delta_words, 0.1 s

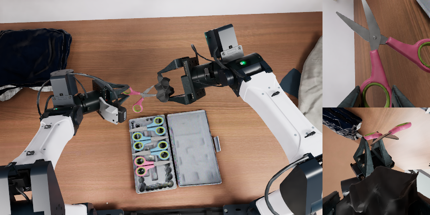R 12 643 308, -84 55 4, 26 45 -86, 68. L -111 733 330, 79 40 46, -9 82 -57, 29. Camera 896, 0 93 36, 100 0 0

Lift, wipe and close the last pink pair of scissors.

R left 3 down 2 near 6 tipaway 0 close 40 L right 1 up 22 away 8 tipaway 3 cw 1 tipright 1 close 29
